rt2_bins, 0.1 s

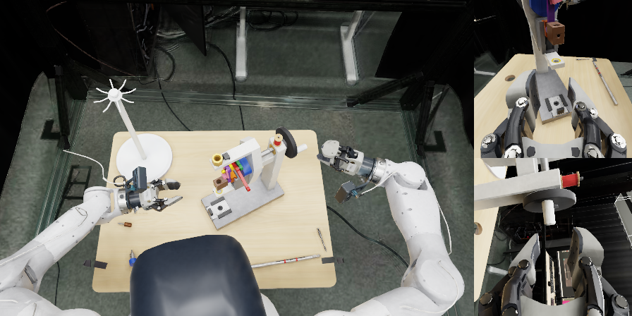R 503 -319 313, 35 94 2, 13 -7 99, 36. L 418 101 227, 16 -99 5, -99 -16 0, 36. Camera 17 -44 1255, 44 -3 -90, -1 -100 2

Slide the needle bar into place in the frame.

0 125 124 126 140 149 132 181 122 119 124 139 130 128 193
